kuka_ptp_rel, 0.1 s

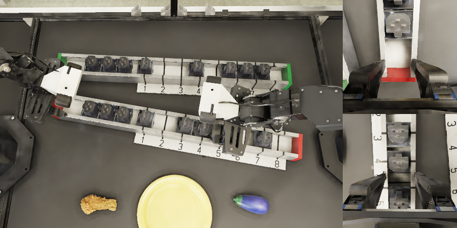R joints -6 1 38 -5 29 9, 51 -96 66, 8 39 -92, 98 -20 0, 51. L joints 39 -20 57 -11 45 58, 121 280 57, -2 -20 -98, -98 19 -2, 45. Camera -119 10 684, 32 0 -95, -1 -100 -1

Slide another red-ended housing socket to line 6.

R: PTP_REL {A1 0.29, A2 -2.06, A3 2.39, A4 -0.19, A5 -0.38, A6 0.34}
R: GRIP(43.7)
L: PTP_REL {A1 0.16, A2 0.00, A3 0.05, A4 -0.03, A5 -0.02, A6 0.19}
L: GRIP(44.1)
